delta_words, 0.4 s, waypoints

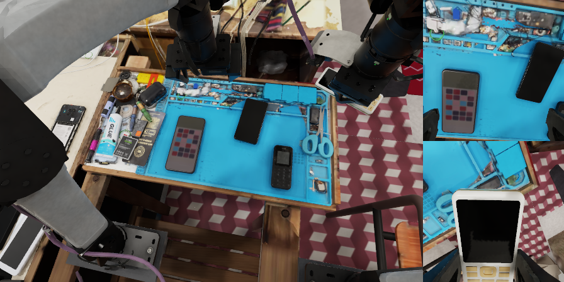R 227 373 258, 10 98 18, 61 -20 77, 43. L -40 391 314, 5 99 13, 100 -4 -6, 89. Camera 560, -7 92 39, 100 8 0

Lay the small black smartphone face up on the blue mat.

R right 47 up 22 away 2 tipaway 6 cw 16 tipleft 4 close 13 L right 81 down 42 near 11 tipnear 2 cw 8 tipleft 4 open 1
